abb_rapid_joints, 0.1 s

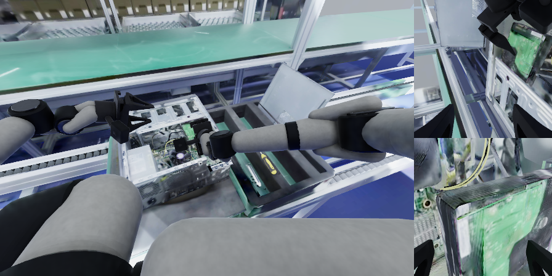R joints -56 14 -88 -94 -8 52 -5, 531 94 217, 71 29 -64, 59 25 77, 77. L joints 20 85 30 -116 -12 -57 -16, 467 238 377, 44 -81 -39, -18 34 -92, 48. Torso joints 704. Base. Camera 63 62 693, 69 0 -72, 0 -100 0
T_ROB_R: MoveAbsJ [-55.8,13.9,-87.6,-94.0,-8.4,52.0,-4.9], vmax, fine, tool0;
T_ROB_R: g_MoveTo 77.0;
T_ROB_L: MoveAbsJ [19.6,84.8,30.4,-115.6,-11.8,-56.9,-16.4], vmax, fine, tool0;
T_ROB_L: g_MoveTo 48.2;
Set_torso [704.5];
Set_base [0.0,0.0,0.0];

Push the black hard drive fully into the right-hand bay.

T_ROB_R: MoveAbsJ [-55.8,12.9,-86.9,-92.1,-8.8,51.0,-5.5], vmax, fine, tool0;
T_ROB_R: g_MoveTo 77.4;
T_ROB_L: g_MoveTo 49.1;
